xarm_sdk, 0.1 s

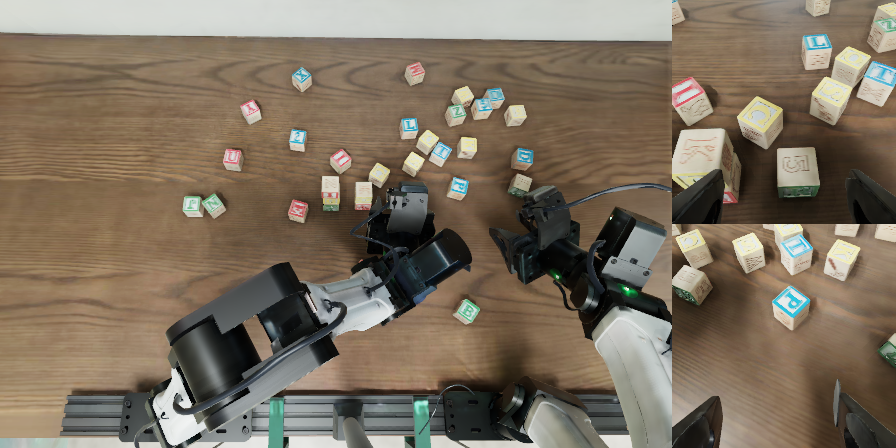R 289 -260 118, 68 35 -65, 45 -89 -1, 53. L 341 -84 82, 89 -3 -45, -3 -100 0, 58. Camera 62 34 787, 32 -2 -95, 0 -100 2
right.set_servo_cartesian([288.8, -260.3, 117.7, -178.9, -49.6, 26.1])
right.set_gripper_position(462)
left.set_servo_cartesian([341.2, -84.1, 82.2, -179.6, -63.0, -2.2])
left.set_gripper_position(510)

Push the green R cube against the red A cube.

right.set_servo_cartesian([306.7, -240.5, 116.9, -180.3, -47.3, 36.0])
right.set_gripper_position(416)
left.set_servo_cartesian([336.1, -71.1, 126.5, -181.0, -63.2, -5.7])
left.set_gripper_position(522)
